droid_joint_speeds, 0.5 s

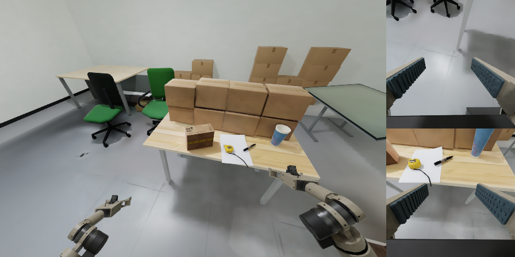R joints 123 -85 58 115 -17 -90 -145, 531 -434 133, 77 -11 -62, -13 -99 0, 76. L joints -83 -91 108 -99 24 41 -28, 512 427 -129, 68 -1 -74, 1 -100 2, 76. Base. Camera 166 -2 686, 79 0 -61, -1 -100 0

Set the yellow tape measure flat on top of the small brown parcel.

[0.00, 0.00, 0.00, 0.00, 0.00, 0.00, 0.00, 0.00, 0.00, 0.00, 0.00, 0.00, 0.00, 0.00, 0.00, 0.00, 0.049, 0.010, 0.098]
